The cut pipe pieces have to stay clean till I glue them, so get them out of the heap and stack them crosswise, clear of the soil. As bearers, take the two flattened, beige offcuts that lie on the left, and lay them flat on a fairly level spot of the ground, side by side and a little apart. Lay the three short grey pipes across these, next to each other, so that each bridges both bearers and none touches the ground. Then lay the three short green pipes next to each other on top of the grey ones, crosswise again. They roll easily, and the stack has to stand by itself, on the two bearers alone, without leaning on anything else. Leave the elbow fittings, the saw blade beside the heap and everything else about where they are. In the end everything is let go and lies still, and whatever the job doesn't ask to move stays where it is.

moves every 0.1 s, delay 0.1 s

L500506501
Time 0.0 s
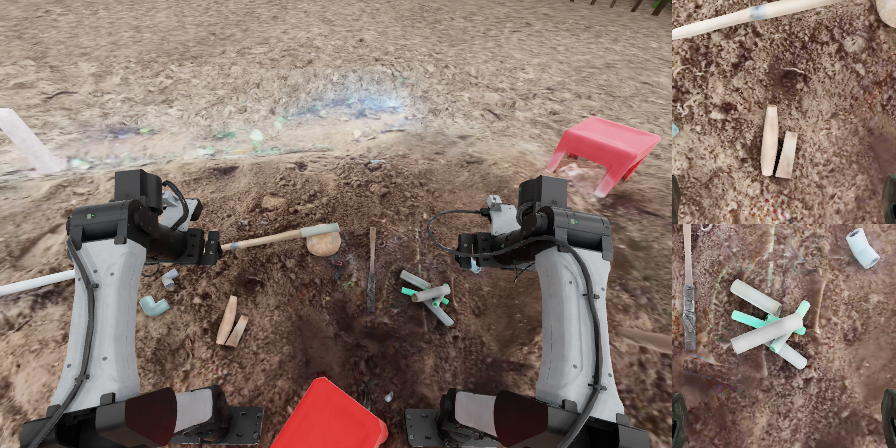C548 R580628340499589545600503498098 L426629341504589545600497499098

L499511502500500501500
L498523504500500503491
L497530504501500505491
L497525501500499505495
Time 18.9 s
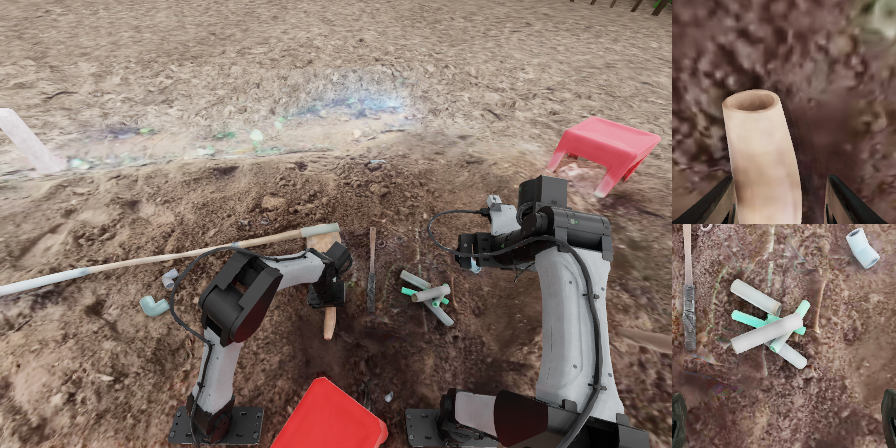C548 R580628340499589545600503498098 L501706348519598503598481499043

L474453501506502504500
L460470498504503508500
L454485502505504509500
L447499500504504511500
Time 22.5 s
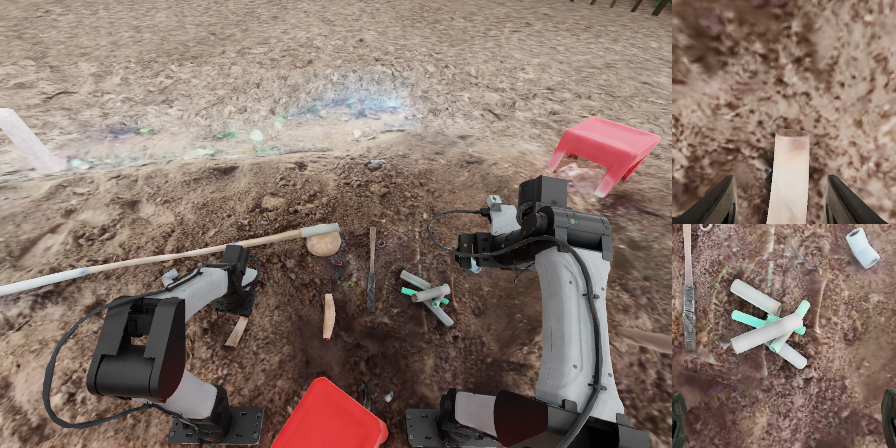C548 R580628340499589545600503498098 L433698341489598516598514485043

L492514485493500503500
L492514485493500503500
L492514485493500503500
L492514485493500503500
L493514485494500503500
L492514485494500503500
L492514485493500503500
L492514485493500503500
L492514485494500503500
L492514485494500503500
L492514485493500503500
L492514485493500503500
L492514485493500503500
L492513485494500503500
L493513485494500503500
L492514485493500503500
L492513485493500503500
L492513485494500503500
L493513485494500503500
L492513485493500503500
L492514485493500503500
L493515484493500503500
L492517483492500503500
L492522480489500503500
L492527477487501504500
L492529475486501504500
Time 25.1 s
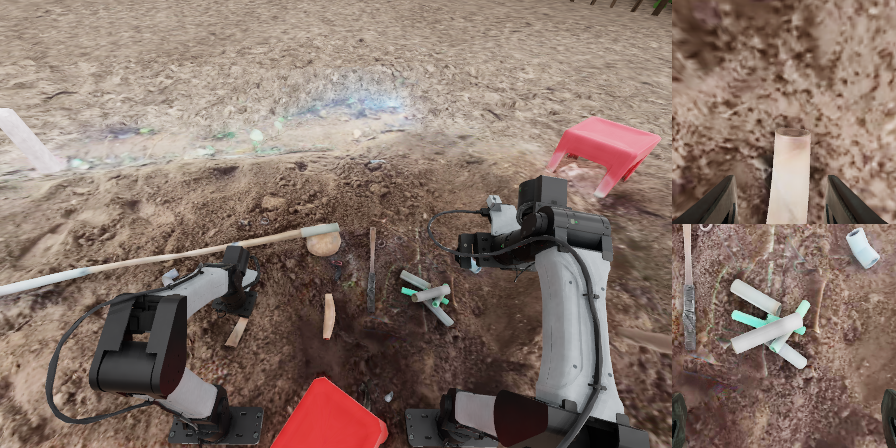C548 R580628340499589545600503498098 L433700340488598513598514484043

L492528475486500504500
L492526475487500504500
L492521478489501503500
L492519478490501503500
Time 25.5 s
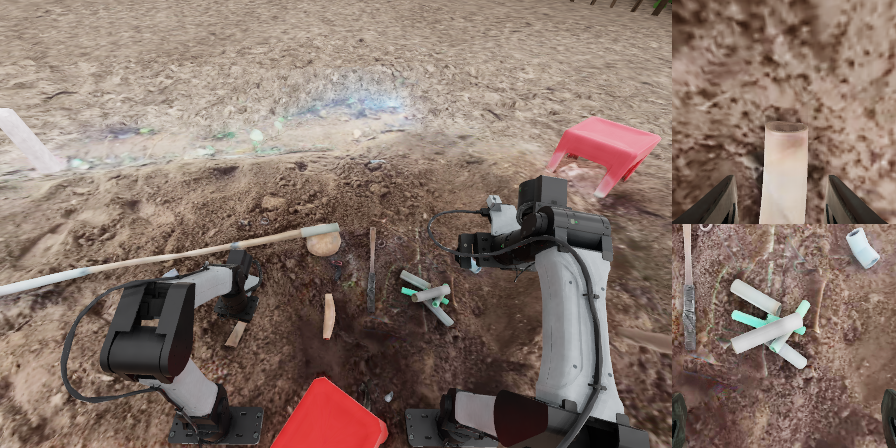C548 R580628340499589545600503498098 L433705338488599506598513483043

L492519478490501503500
L492521477489500503500
L492521477489500503500
L492519478490500503500
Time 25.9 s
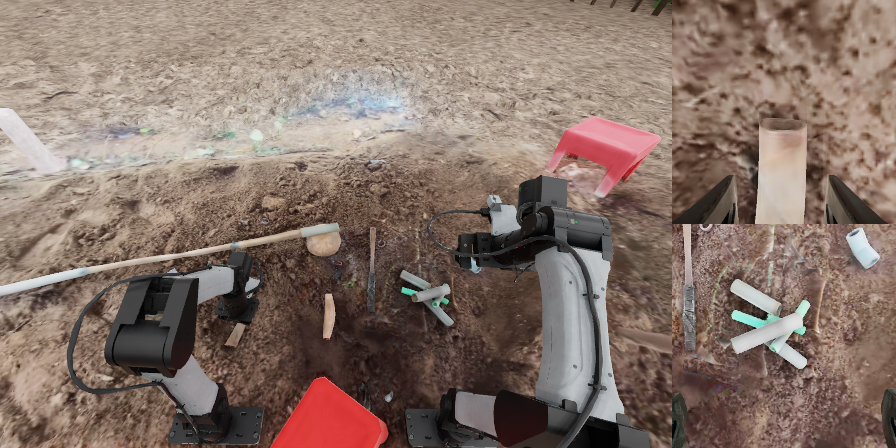C548 R580628340499589545600503498098 L433707336488599501598512482043

L492517479490500503500
L492515480491501503500
L492514482492500503500
L492512483493500503500
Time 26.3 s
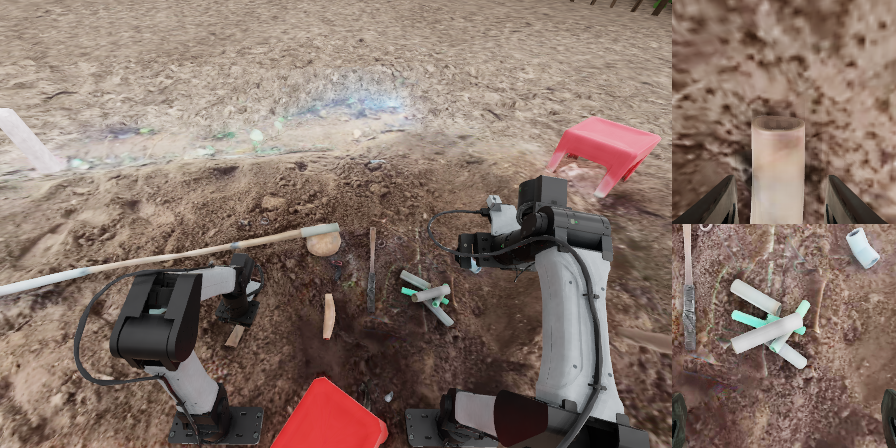C548 R580628340499589545600503498098 L433709335488599498598512482043

L492511483493500503500
L492511483494501503500
L492511483494500503500
L492511483494500503500
L492511483493501503500
L492511483493501503500
L492511483493500503500
L492511483493500503500
L492511483493500503500
L492511483493500503500
L492511483493500503500
L493509484494501503500
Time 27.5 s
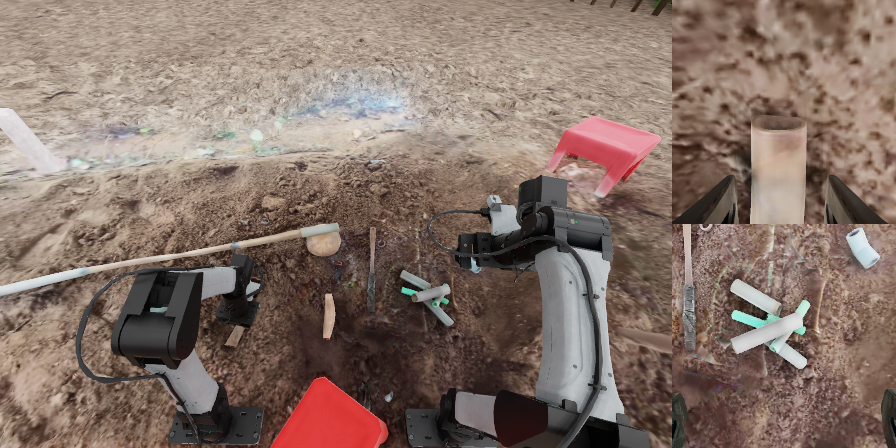C548 R580628340499589545600503498098 L432711333487599496598512482043

L495505490497501502500
L498502495
L498501497
L499501498
